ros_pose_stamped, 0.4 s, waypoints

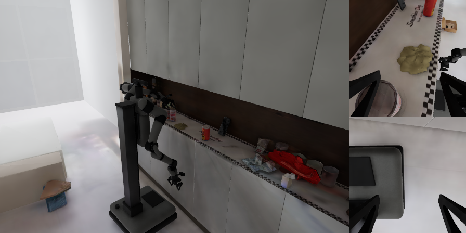R 180 -271 -429, 8 0 -100, 0 -100 0, 89. L 462 97 153, 11 -85 -52, -99 -15 3, 90. Base. Camera -949 -1527 849, 63 70 -34, 75 -67 0
right_pose: {position: {x: 0.1800, y: -0.2713, z: -0.4289}, orientation: {x: 0.999, y: -0.001, z: 0.038, w: 0.002}}
right_gripper: {position: 0.0894}
left_pose: {position: {x: 0.4623, y: 0.0966, z: 0.1533}, orientation: {x: 0.666, y: -0.561, z: 0.364, w: 0.330}}
left_gripper: {position: 0.0896}
base: {forward: 0.0000, left: 0.0000, turn_left: 0.000}

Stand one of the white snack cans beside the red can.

right_pose: {position: {x: 0.1798, y: -0.2714, z: -0.4290}, orientation: {x: 0.999, y: 0.000, z: 0.038, w: 0.001}}
left_pose: {position: {x: 0.4819, y: 0.2465, z: 0.1611}, orientation: {x: 0.712, y: -0.564, z: 0.328, w: 0.260}}
left_gripper: {position: 0.0897}
base: {forward: 0.0000, left: 0.0000, turn_left: 0.001}
